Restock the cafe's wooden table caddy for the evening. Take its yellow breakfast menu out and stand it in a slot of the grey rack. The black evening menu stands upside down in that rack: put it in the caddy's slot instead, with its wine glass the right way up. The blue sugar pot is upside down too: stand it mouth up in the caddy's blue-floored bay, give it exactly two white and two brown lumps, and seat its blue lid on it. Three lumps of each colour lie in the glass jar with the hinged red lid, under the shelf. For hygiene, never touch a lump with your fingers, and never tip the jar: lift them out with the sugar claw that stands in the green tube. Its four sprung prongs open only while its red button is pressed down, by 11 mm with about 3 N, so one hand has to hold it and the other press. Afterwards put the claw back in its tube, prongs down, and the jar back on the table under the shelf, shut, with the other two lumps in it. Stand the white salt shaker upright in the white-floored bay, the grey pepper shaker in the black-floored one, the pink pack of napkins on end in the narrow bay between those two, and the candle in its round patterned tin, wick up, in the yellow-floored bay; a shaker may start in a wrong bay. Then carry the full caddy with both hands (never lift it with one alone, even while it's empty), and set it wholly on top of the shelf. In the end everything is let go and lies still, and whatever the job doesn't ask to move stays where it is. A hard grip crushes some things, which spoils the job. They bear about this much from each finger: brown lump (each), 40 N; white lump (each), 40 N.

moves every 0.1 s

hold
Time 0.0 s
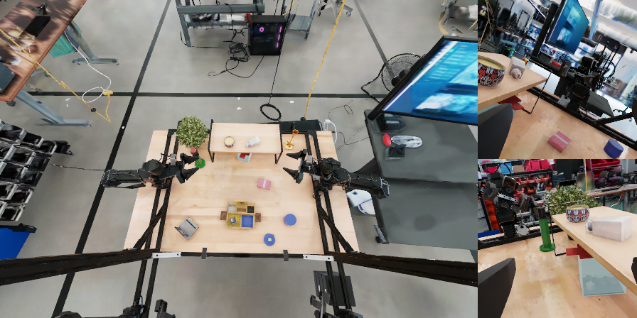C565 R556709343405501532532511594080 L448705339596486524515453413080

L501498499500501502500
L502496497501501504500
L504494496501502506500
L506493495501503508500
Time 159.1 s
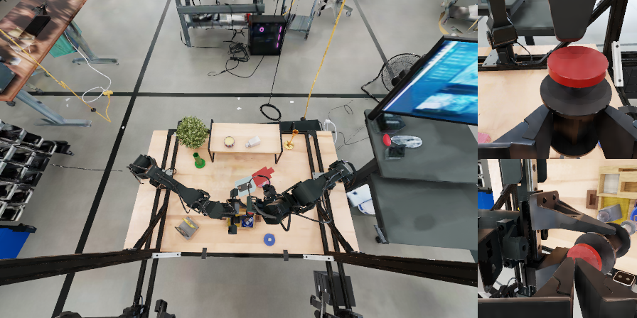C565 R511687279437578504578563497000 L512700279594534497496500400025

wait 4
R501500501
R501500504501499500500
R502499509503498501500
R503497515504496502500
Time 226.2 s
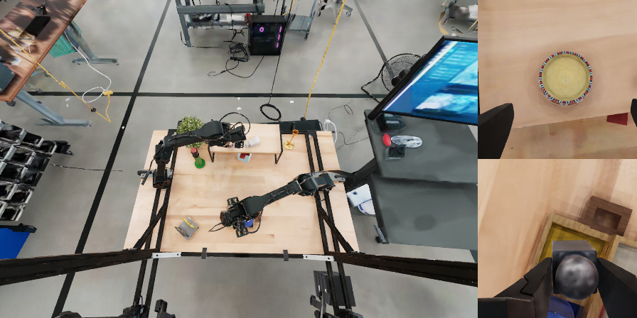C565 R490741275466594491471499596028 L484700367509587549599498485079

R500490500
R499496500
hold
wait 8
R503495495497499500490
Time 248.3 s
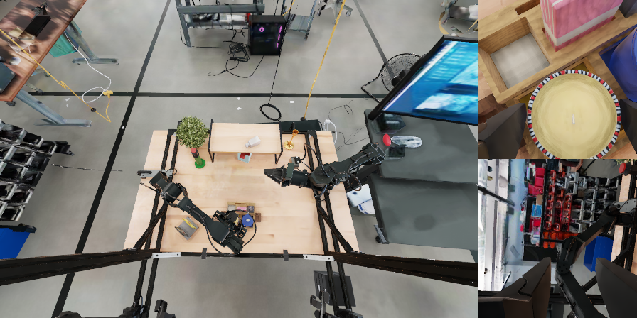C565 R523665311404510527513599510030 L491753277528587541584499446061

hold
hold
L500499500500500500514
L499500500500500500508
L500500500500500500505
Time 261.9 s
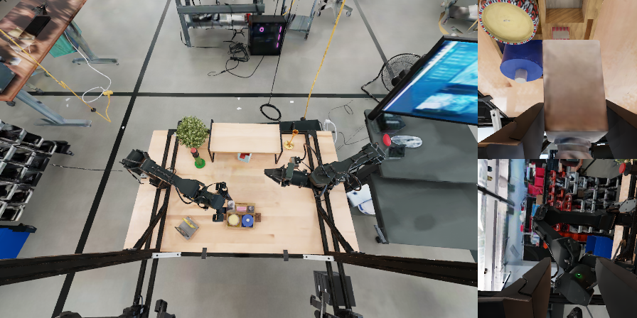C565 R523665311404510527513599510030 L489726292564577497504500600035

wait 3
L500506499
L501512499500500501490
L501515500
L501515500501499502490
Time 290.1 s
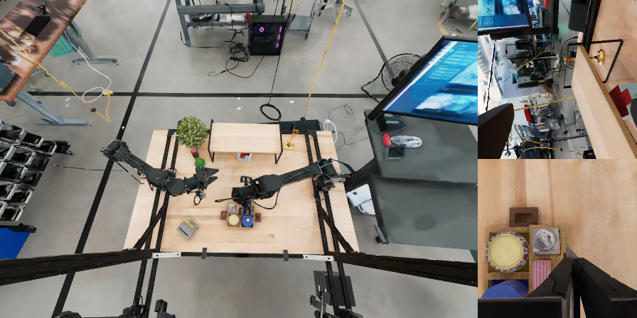C565 R496722298452588504506499600004 L474691319588520542480598494078

R500525500
R500523500
R500517500
R502513500499500500498
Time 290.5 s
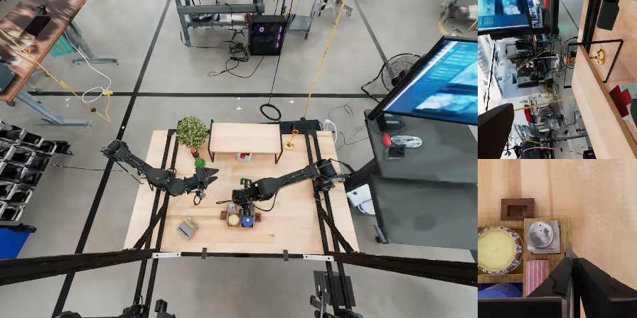C565 R497732298452588503506499600004 L474691319588520542480598494078

R503507499
R504507500
R503506500
R503504500
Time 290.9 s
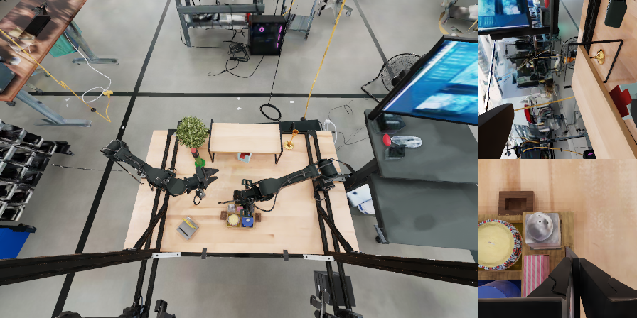C565 R498735298452588503506500600004 L474691319588520542480598494078

R501505500500500498498
R499507500500500496498
R497508500500500495498
R496508500499500495498
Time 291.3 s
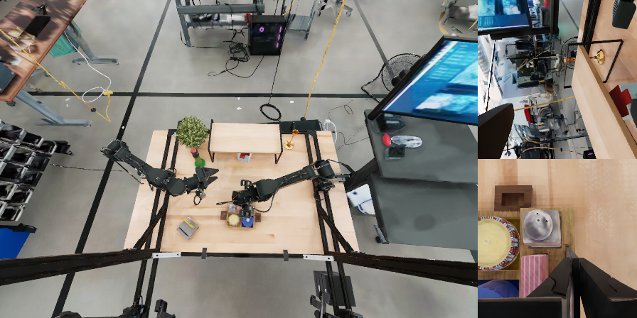C565 R497738298456590503506500600004 L474691319588520542480598494078

R498504500500500497498
R498503500500500497498
R497504500
R497505501499500497498
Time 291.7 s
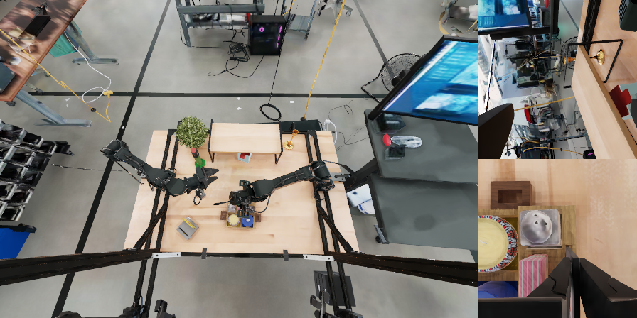C565 R496740298460592502506500600004 L474691320588520542480598494078

R498503500
R498502499500500498498
R498503500500500498498
R498504500500500497498
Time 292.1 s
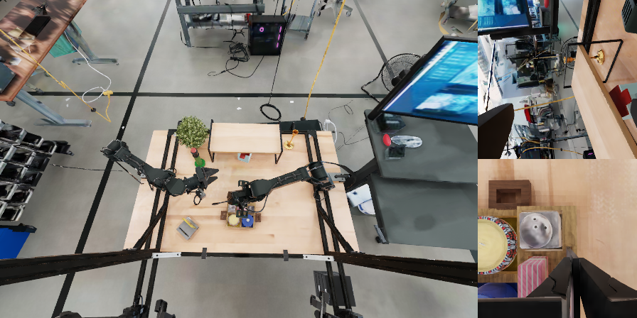C565 R496740298463593502506500600004 L474691320588520542480598494078

R498504500
R499503500
hold
R500502501
R500502501
R501503500
hold
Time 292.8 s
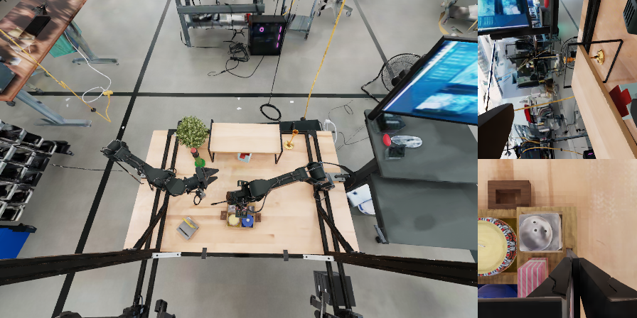C565 R495741298464593502506500600004 L474691320588520542480598494078

hold
hold
R500502500
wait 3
R501502500
hold
R501502500
R501502500
R501502501
hold
R500502500500501499516
R500502500500501499516
R500501500500500499512
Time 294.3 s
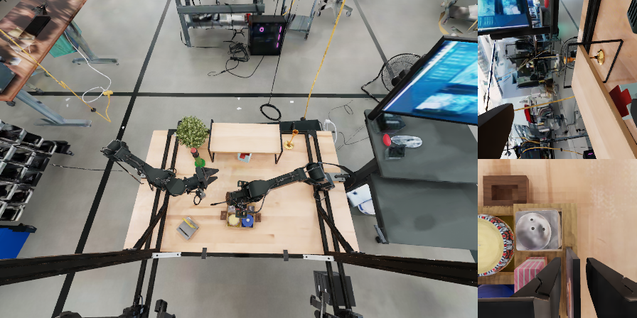C565 R496742298465594502506500600017 L474691320588520542480598494078

R500497499
R500498500
hold
hold
R501493500
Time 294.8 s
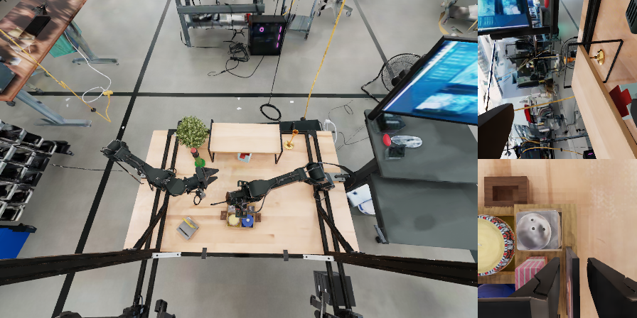C565 R496741298465594502506500600018 L474691320588520542480598494078

R502487500
R503480500
R504477499
R503478499
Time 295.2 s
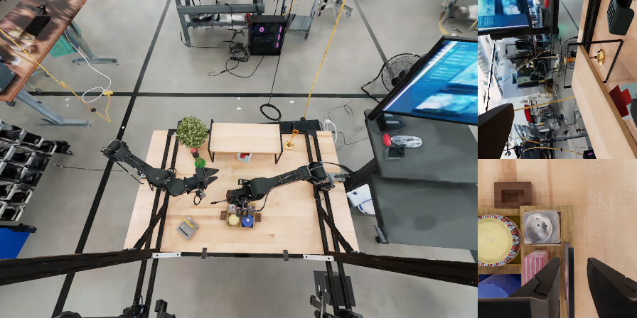C565 R497734298465594502506500600018 L474691320588520542480598494078

R502482499
R503487496501500502500
R505491492501500503500
R507497488501500504500
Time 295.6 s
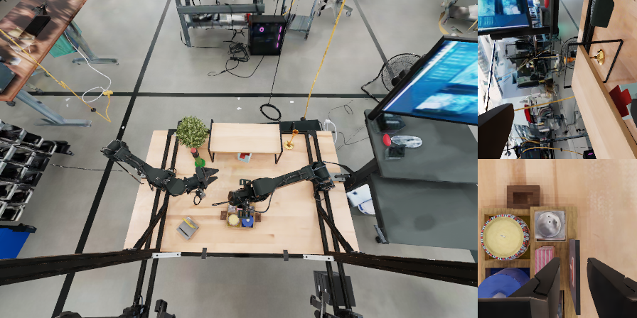C565 R498729296462593503505499600018 L474691320588520542480598494078

R509499487502500504500
R510502488502500504540
R510503488502500505540
R511505489502500505540
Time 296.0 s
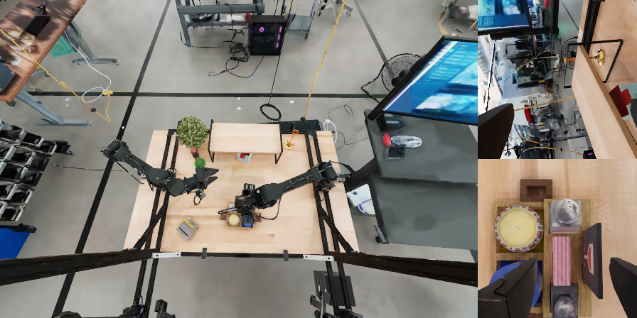C565 R502730291457590505505497600055 L474691320588520542480598494078

R511504488502500505521
R512504489501500504509
R513506489501500504500
R514506490501500505500
